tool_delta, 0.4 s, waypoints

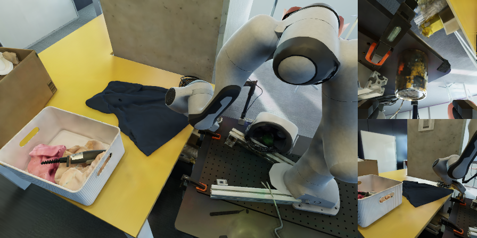R 151 755 661, 66 71 27, -39 1 92, 76. Camera 841, 0 76 65, 100 0 0

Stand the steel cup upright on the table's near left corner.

R504492551498500501502
